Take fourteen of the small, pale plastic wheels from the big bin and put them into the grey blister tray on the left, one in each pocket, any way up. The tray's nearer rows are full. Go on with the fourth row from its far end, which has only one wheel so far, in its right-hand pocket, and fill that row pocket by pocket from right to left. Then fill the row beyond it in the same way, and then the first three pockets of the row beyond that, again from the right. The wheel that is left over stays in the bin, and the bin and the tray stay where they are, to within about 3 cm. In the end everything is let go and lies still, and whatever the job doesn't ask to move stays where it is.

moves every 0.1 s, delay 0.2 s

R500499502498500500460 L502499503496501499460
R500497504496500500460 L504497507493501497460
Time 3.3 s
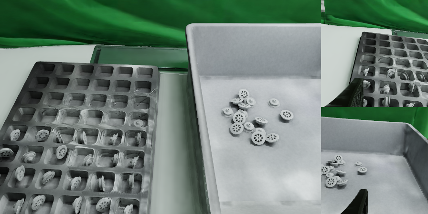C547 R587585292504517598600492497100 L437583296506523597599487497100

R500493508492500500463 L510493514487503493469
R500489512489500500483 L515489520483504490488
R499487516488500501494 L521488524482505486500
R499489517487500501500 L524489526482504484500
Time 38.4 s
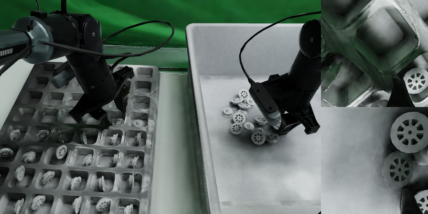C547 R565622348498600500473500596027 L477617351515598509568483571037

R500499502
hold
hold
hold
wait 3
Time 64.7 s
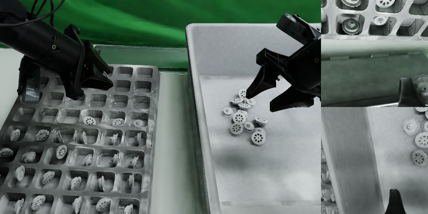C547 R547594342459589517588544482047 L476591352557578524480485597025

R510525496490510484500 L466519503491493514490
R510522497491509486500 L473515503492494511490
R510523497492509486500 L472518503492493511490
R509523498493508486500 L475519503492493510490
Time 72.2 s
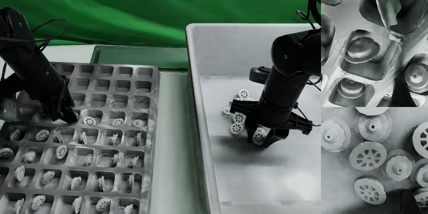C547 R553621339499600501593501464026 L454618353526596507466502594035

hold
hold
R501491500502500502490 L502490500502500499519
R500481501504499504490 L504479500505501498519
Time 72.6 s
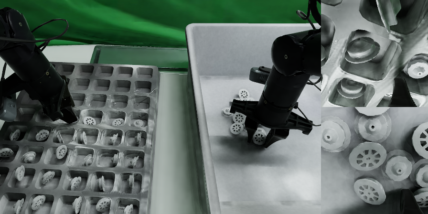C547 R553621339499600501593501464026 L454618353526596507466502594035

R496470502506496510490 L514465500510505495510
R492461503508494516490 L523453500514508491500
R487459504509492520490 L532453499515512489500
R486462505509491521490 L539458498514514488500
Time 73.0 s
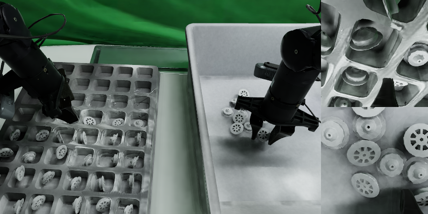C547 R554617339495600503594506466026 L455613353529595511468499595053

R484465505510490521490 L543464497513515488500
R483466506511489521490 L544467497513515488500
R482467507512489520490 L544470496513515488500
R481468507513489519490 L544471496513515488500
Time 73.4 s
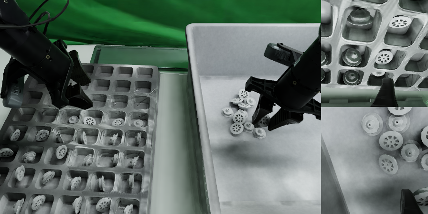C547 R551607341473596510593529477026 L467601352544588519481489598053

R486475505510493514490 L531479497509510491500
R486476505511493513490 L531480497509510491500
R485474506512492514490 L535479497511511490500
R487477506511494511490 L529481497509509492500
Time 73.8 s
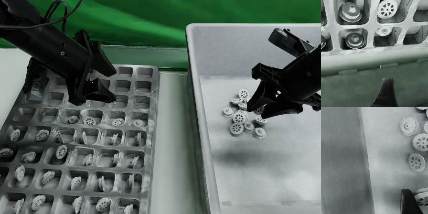C547 R547600342455588515588547491026 L479595351557580520493480598053

R485475507512494512490 L532480497510510492500
R484474507514493513490 L535479497511511491500
R486477506512495511490 L530481498510509492500
R485475506513495511490 L533481498510509491500
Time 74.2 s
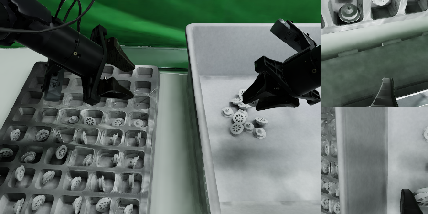C547 R543596344444580520582557503026 L489591350566572520501472596053

R483474507514494512490 L537482498510510490500
R486476506513495510490 L533485499509509492500
R484475507514495510490 L536486499509509492500
R482474508515495510490 L539485500510509491500
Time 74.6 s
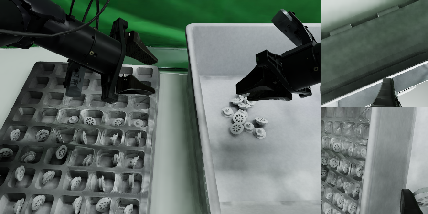C547 R539591346433571524574565515026 L499586349575564519508463593053

R482476508514495510490 L537485501510508492500
R482478507512496509490 L539486501510509491500
R483482505510496507490 L539487502509508492500
R484485504508497506490 L538489502509508492500
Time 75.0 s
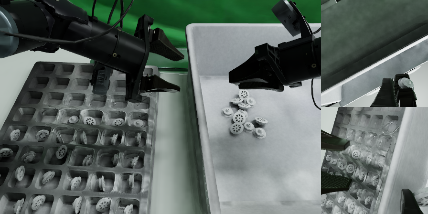C547 R535586348426560529567568528026 L511584349582555517513454588053

R487489503506497505490 L530490501507506494500
R488491503505498504490 L525492501506505496500
R490493503504498503490 L521493502505504497500
R490493503503499503490 L519493502504504497500
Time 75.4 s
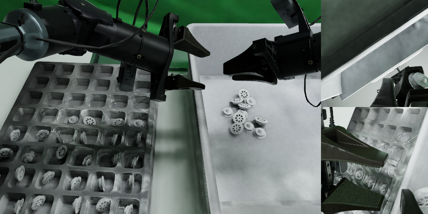C547 R532583350423555532563569536026 L521582349586548514516447583053

R491492502503499503490 L517494501504503497500
R491491502503499503490 L515494501503503497500
R492492502503499503490 L512494500503502498500
R493493502502499502490 L511493501503502498500
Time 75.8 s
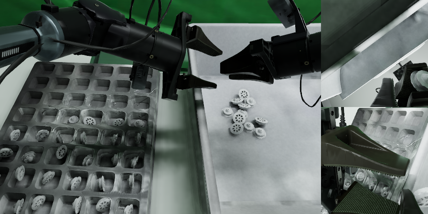C547 R531583350422553532562569538026 L526582350588546513517444581053

R494493502 L511494501503502499500
R494493502 L512494501503502498500
R495492501 L511495501502502499500
R494493501 L508495500
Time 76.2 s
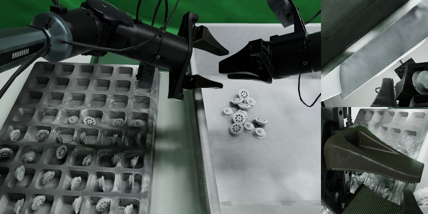C547 R531583351421553532562569539026 L529582350589545512518443580053

R494492501 L506494500
R495493501 L504494499
R495493501 L503495499
R495493501 L503495499
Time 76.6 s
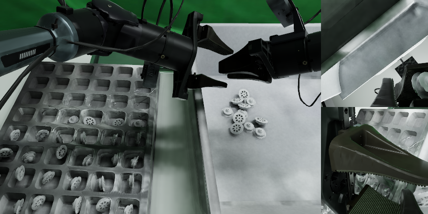C547 R530583351421553532562569539026 L531582350589544512519442579053

R495493501 L503496499
R495492501 L503495499
R495493501 L503495499
R497495501 L503495499
R498495501 L503496499
R498496500 L503495499
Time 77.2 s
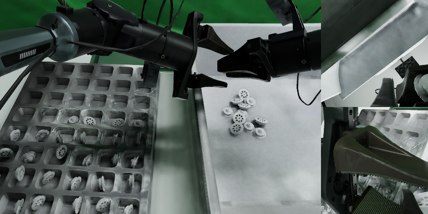C547 R530582351421552532561568540026 L531582350589544512519442579053

R498496500 L502497499
R498496500 L502497499
R498496500 L502497499
R498496500 L502497499
R498496500 L502497499
R498497500 L502497500
R498497500 L501498500
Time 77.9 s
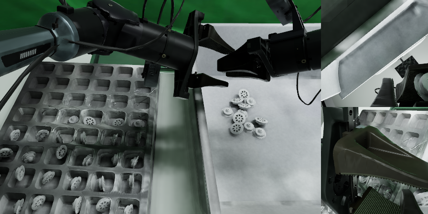C547 R530582351421552532561569540026 L531582350589544512519442579053

R499498500
R500498500
R500498500
R500498500
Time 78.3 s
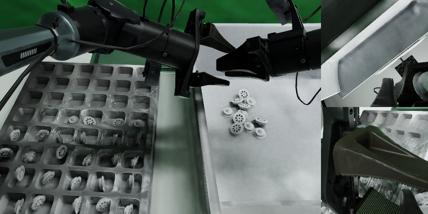C547 R529581351421551532561569540026 L532581350589544512519441579053

R500498500
R500498500
R500498500
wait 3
R500499500500500501508 L500500501500500500460
L500500501500500500460
L500501501500500500468
L500502499499500500482
L500502499499500500482
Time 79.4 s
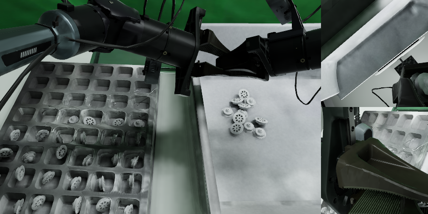C547 R529581351420551533560569540027 L532581351589544512518440578026

L500502499499500500482
L500502499
L500502499
L500502499
L500502500
L500502500
hold
L500502499
L500502499
L500502500
R500500499500500500522 L499502499
R501499499500500500522 L499502499
R510499497499503499511 L489498499499498500490
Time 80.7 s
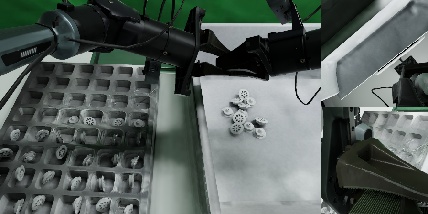C547 R529581351420551533560569540032 L532581351589544512518440578026

R519498495498505498500 L479494498498496501490
R524501496494507496500 L465492498497494503490
R527505499491508494500 L456490499496492505490
R526511498487508492500 L452490500496492506490
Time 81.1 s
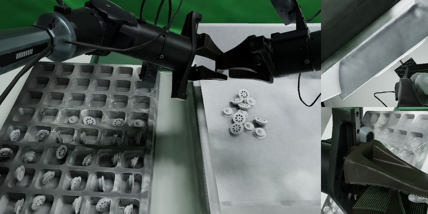C547 R531580350420550533560570539047 L529582350588545513518443580026

R519509498491505493500 L467491499497495504490
R517509499491505493500 L467495498496495505490
R517509500491506492500 L463498497495494507490
R519511501489507491500 L457500496493493509490
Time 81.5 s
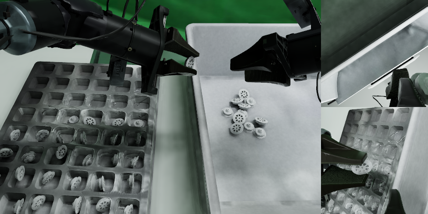C547 R537582349425558533566570527047 L515581351584551518513448584026

R520513502488507490500 L453501498493491510490
R520515502487508490500 L453503499492490510490
R518517502488508490500 L458503499493491510490
R518520503487509489500 L458505499492491510490
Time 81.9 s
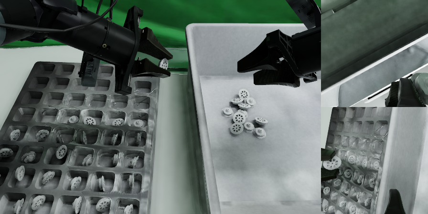C547 R541583349431566530572568516047 L503582351577561521510456589026

R518521503487510488500 L457506499492490511490
R516519503489508490500 L462505498493491509490
R515519502489509489500 L461506498493490510490
R515520502489510488500 L459507499492489511490
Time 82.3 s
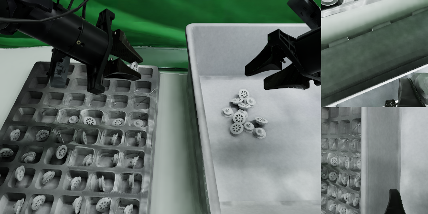C547 R546587350441576527579562501047 L490585352567571523505465594026

R513518502490509489500 L465505499493491510490
R514519503490510488500 L463506499493490510490
R515521504490510487500 L460505501493489511490
R513518503492509488500 L467503501495490509490
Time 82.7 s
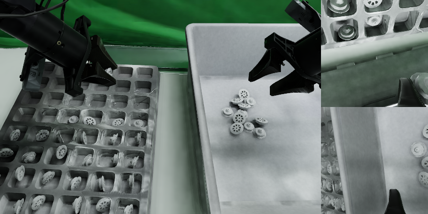C547 R549591350450584523584553488047 L478589352555580523498474596026

R513520503492510487500 L464504502495489510490
R514520504492511486500 L461508502494488511490
R512518504494510488500 L467506501494490509490
R513520504494511487500 L465509502493489509490
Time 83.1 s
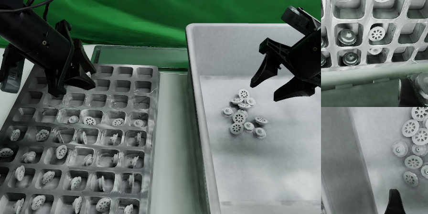C547 R551595350461590519587542476047 L467592353544587523489480597026

R513521504494511486500 L463514502492488510490
R511518504495510488500 L467514501493489509490
R512520504495510487500 L466517501493489510490
R512521504496509486500 L467518501492490509490
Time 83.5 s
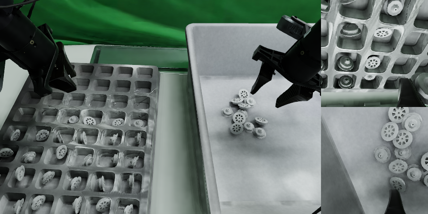C547 R554600350474595515588530464047 L457596354532592521479485597026

R511521505496509486500 L468518501492490508490
R509515504498507490500 L476512500494493506490
R508513504499506492500 L481511499495494505490
R507512504499505492500 L485511500496496505490
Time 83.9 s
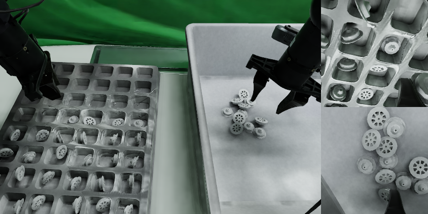C547 R555606350486598511588518455047 L448602354522596516470491595026

R508513505499505492500 L486512500496496504490
R507513505499504493500 L487511499496497504490
R507511504500503494500 L488508500497497503490
R506508504500503495500 L491504500498498502490
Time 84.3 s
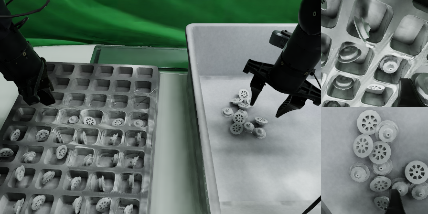C547 R556608351492599510587512451047 L445606354517598513466493594026

R505509504500502495500 L492504500498498502490
R505511504500502496500 L493505499497498502490
R505512504499501496500 L494507499497499502490
R506512504499501496500 L494507498497499501490
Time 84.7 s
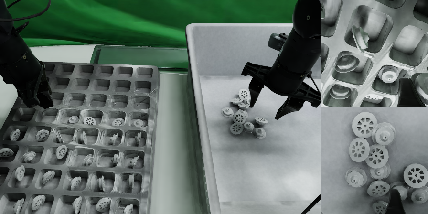C547 R556610351494599509586509450047 L443609354515598511464495593026

R506509504500501496500 L495504499
R506506504500501497500 L495501499
R505504504501501497500 L495499499
R505504504501501497500 L496498499
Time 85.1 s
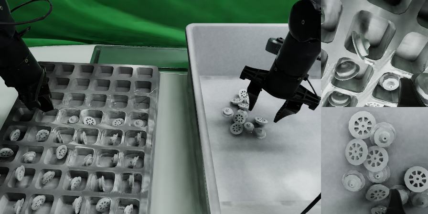C547 R556612351495600507586508450047 L442611354514599509464497593026

R505505503501501497500 L496498499
R505505503501501497500 L496498499
R505504503501501497500 L496498499
R505504503501501497500 L496498499
R505505503501501497500 L496499499
R505505503501501497500 L497499500
R505504503501501497500
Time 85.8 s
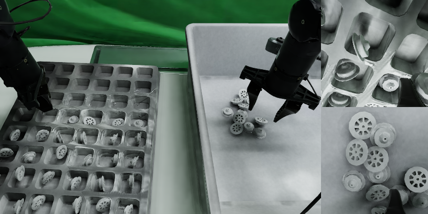C547 R556612351495600507586508450047 L442611354514599509463497593026

R505505503501501497500
R505505503501501497500
R505505503501501497500
R506505503501501497500
R506504503501502497500
R505504502500501497500
R504504502
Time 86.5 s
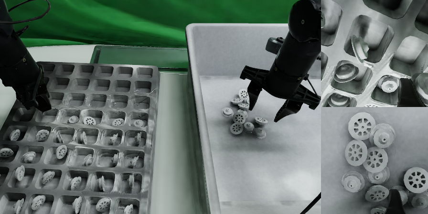C547 R557612351495600507586508450047 L441611354514599508463497593026

R503504502
R503503503
R503503503
R503502503
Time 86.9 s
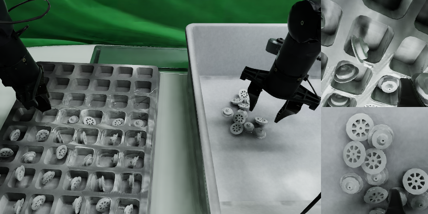C547 R557613351496600507586507450047 L441611354514599508463497593026

R503509503500501498492 L500506500
R502514504499501498492 L500510499
R502517504498500498500 L500513500
R502515504 L500514499
R502512504499500498500 L500513500
R501511504 L501512501
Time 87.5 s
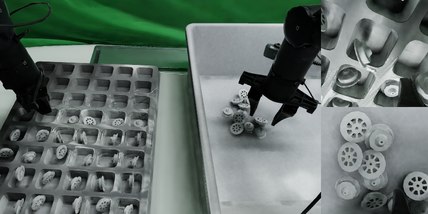C547 R557616351497600504586505449040 L441613353514599507463499593026

R501511504499500498500 L501511501
R501511504 L501511501
R501509504 L501509500
R501506504 L501507500
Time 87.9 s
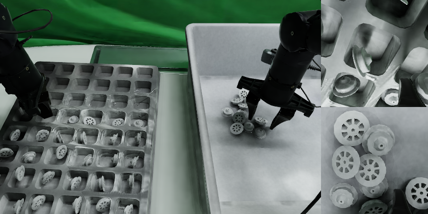C547 R557620351497600502586503449040 L441616353514599507463499593026

R501504504 L501504500
R501503504 L501504501
R501502504 L501503501
R501502504 L501503501
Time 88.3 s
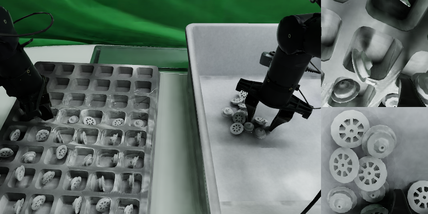C547 R557621351497600500586502449040 L441617353513599507463498593026

R502501504 L501503501
R501500503 L501503501
R501500503 L501502501
R502500503 L501502501
R501500503 L501502501
R501500503 L501502501
R501500503 L501502501
R502500503 L501502500
R502500503 L501502500
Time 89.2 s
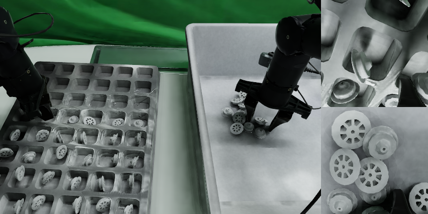C547 R557621351498600501586502450040 L441617353513599507463498593026

R501500502
R501500502
R501500502
R501500502
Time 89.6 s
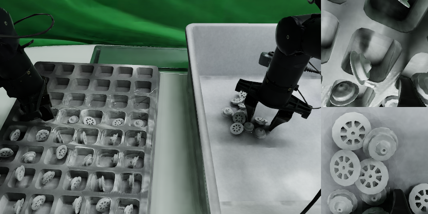C547 R557621351498600501586502450040 L441618353513599508463498593026

R501500502
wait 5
R500501500499500500467 L500500500500500500514
R500501500499500500467 L500501500500500500511
R500501500499500500481 L500501500500500500508
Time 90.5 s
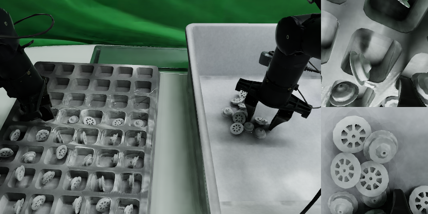C547 R557621352499600502586502450033 L441618353513599508463498593027

R500501498499500500482
R500501497499500500482
R500501497
R501501497
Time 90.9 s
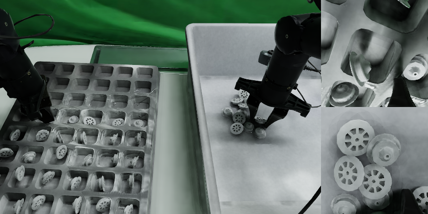C547 R557621352498600502586503450026 L441618353513599508463498593036

R501501497
R500501497
R500501497
R500501497
R500501497
R500501497
R501501497
R501501497
R500491497501499502490 L502489500503500499518
R499480497503498504490 L505479500505501498518
R495470497505494510490 L517465499510504493509
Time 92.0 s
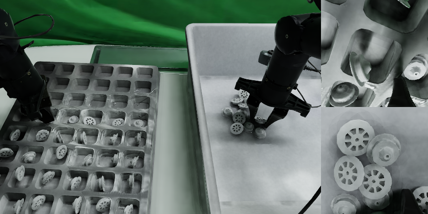C547 R557621352498600502586502450026 L441618353513599508463498593040

R492461499507491516490 L528453500514506488500
R490461499509488519490 L539454499515508485500
R488463499510486520490 L545458498514509483500
R487468499511486519490 L547466497512509484500
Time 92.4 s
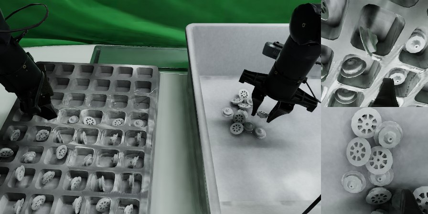C547 R556614351488599506589513456026 L446609353522596516466493594053

R486471499511487518490 L546470496511509484500
R489477499509490513490 L536476498509507488500
R489478500509490512490 L535477498509507488500
R488477500511490513490 L538477497510507486500
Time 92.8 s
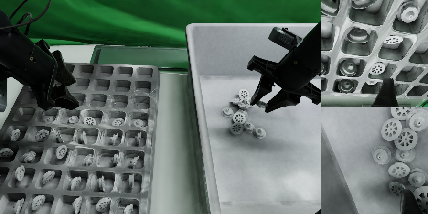C547 R552605350468594512589534471026 L460600351540589523473487595053

R490479500510492512490 L534479497509506488500
R489478500511492512490 L537479497509506488500
R487477500512491513490 L540478497509506487500
R488479500512492511490 L536480497509506488500
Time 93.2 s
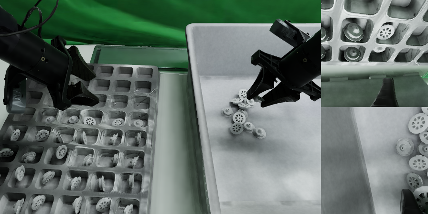C547 R548600350455588515587547483026 L471596350553580526478484596053

R488478501513492511490 L538479497509506487500
R487478501513493511490 L541479497509506487500
R488478501513493511490 L540479497509505487500
R487477501514493511490 L542479497509505488500
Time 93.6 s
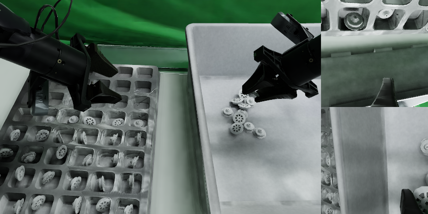C547 R544596349443580519581558497026 L482592349565570528481479596053

R486477501515493510490 L543480498509505488500
R486477502515494510490 L543481498509505488500
R485477503515494510490 L544484498508505488500
R483476503516494509490 L545487499507504489500
